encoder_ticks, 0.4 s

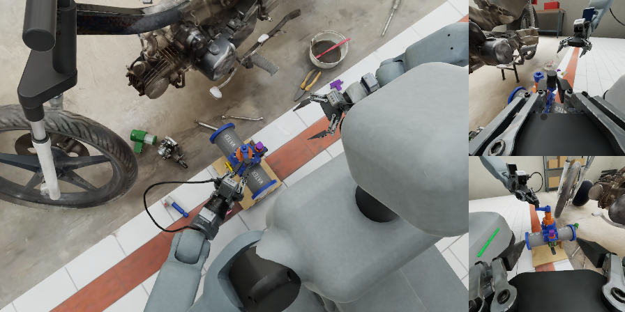R joints -157 -22 56 101 49 47 -18, 259 -140 299, 14 93 -34, 99 -16 -3, 101. L joints 96 -26 -4 -115 -27 -23 16, 243 65 320, 43 -87 -25, -89 -45 2, 17. Camera 48 229 1376, 21 -13 -97, -53 -84 0
265,1796,2684,3193,2600,2578,1838,101,3145,1751,2007,737,1744,1788,2233,17

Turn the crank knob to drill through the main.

265,1796,2684,3193,2600,2578,1838,101,3142,1765,1997,749,1725,1782,2245,0
